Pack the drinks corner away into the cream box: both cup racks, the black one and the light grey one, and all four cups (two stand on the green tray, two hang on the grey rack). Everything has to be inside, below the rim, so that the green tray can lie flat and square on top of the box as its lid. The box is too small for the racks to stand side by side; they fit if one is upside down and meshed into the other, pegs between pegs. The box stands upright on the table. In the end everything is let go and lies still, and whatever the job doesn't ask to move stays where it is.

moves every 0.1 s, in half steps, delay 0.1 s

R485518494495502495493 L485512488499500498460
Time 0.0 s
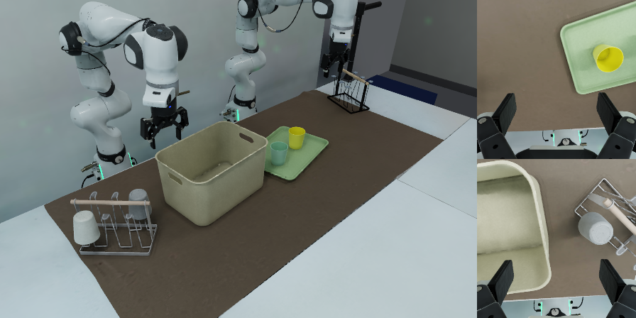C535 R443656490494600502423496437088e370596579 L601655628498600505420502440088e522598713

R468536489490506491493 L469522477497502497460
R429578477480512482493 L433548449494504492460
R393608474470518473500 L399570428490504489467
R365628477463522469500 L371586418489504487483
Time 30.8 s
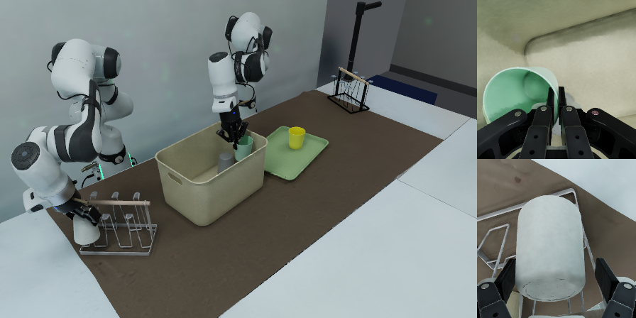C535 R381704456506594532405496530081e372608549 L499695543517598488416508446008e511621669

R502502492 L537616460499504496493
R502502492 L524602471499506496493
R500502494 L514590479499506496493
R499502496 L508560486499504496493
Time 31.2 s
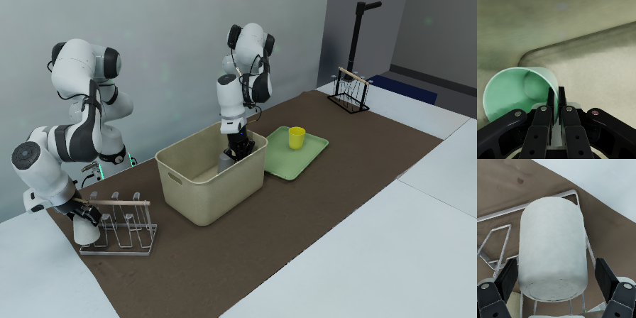C535 R381704456506595532404497529081e372608549 L504713539516598489416507446008e513628664

R497502497 L504538491500504494493
R497502497 L504516491500504494493
R497502497 L504504493498502493493
R499504498 L504504493498502493493
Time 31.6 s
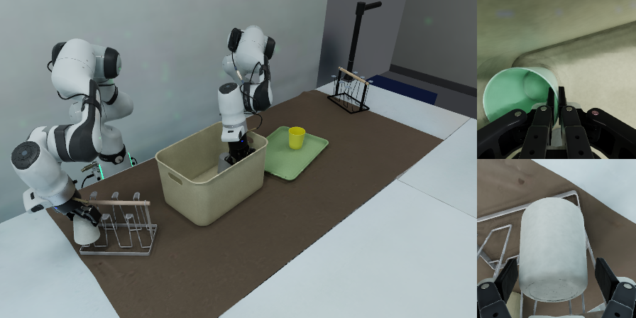C535 R381704456507595531404497529081e372608549 L505719538515598489416507447008e514630662

R499504498 L504504493498502493493
R501504498 L504504493498502493493
L504504493498502493493
L500504494
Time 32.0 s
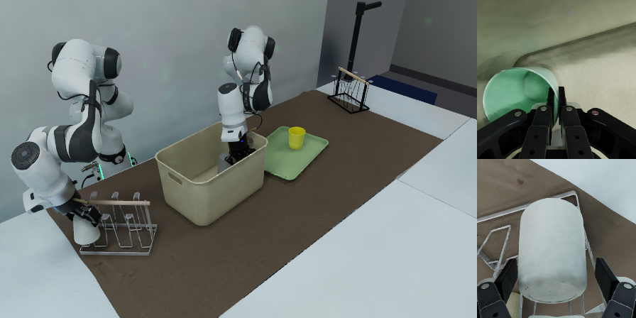C535 R381704456507595531404497529081e372608549 L505719538517598488415508447008e513630662

L497504495
L497504495
L497504495
L497502497
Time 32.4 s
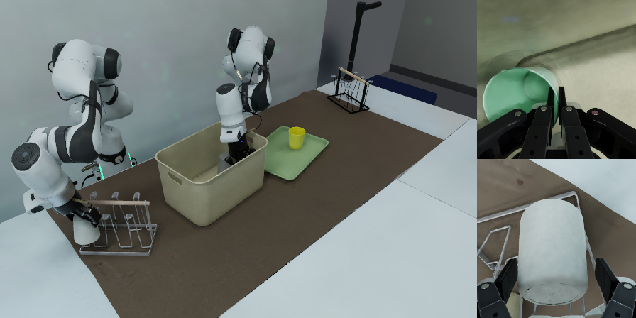C535 R381704456506595532404497529081e373609549 L506719538519597488415510448008e513630662

L497502497
L497502497
L497502497
L497502497
R501498498499500502460 L497502497501500502519
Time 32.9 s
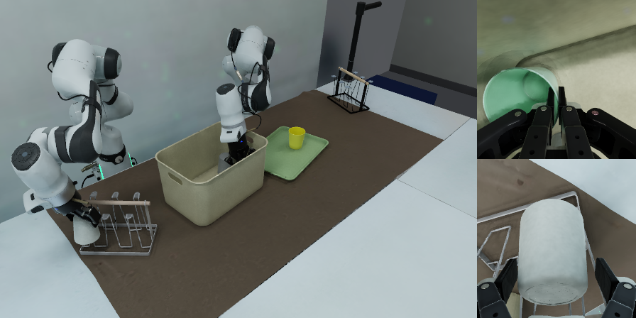C535 R381704456506595531404497529081e373609549 L506719538519597488416510447008e513630662

R499498498499500502460 L497500497501500502519
R498498499499500502460 L497500497501500502519
R498500499499500502460 L501500498501500502510
R498500501499500502460 L501476502
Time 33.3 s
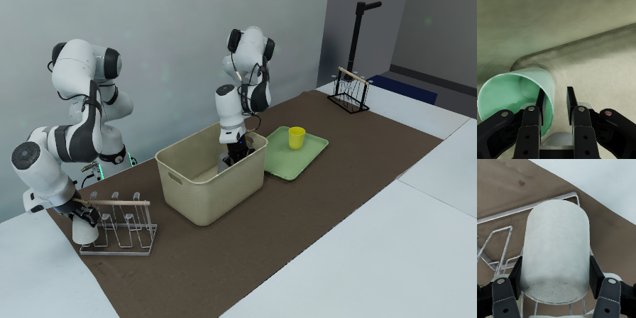C535 R381704455506595531404497529064e373609549 L505720537518598488415509447026e513631662

R498500501499500502460 L498454508
L474414526
L453380545
R497484503 L427354572
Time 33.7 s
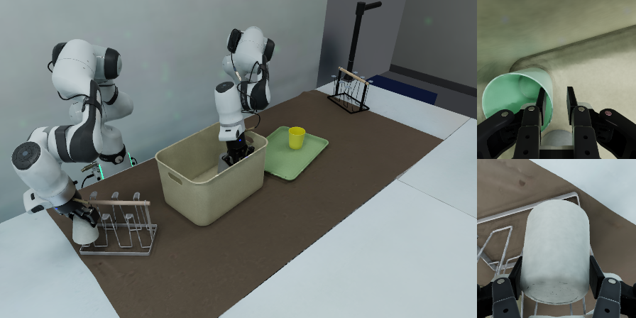C535 R381704455506595531404497529064e373609549 L503715536517598487415508447026e512630662

R497468505 L410340590
R496416507 L401340602
R496366514 L399350610
R495330519 L430374616505506497500
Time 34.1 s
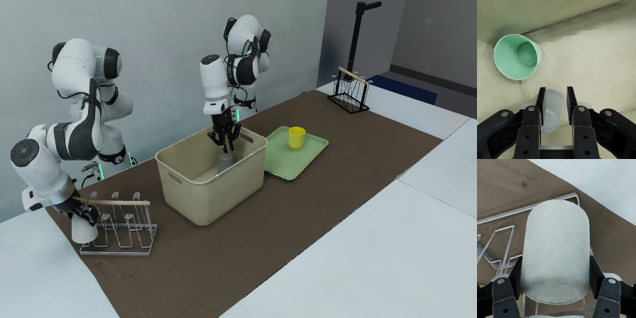C535 R382700454507595530404497529064e372608550 L488692544517598486415507448026e508621669

R494316521 L463394618505512497500
R507342537 L535434627508528500500
R522374551503498505490 L596466639510544501500
R553392582505494505490 L645492650513556499513
